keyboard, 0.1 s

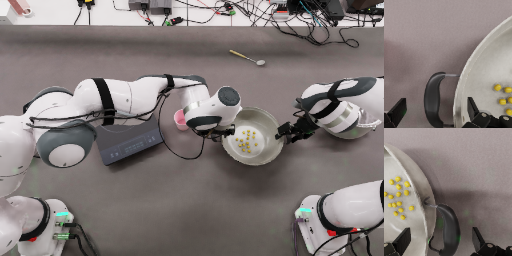R 415 978 368, -41 90 -17, 91 41 -1, 89. L 116 977 381, -2 100 2, 100 2 1, 89. Camera 1036, 2 92 39, 100 -2 0

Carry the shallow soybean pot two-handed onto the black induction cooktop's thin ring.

-
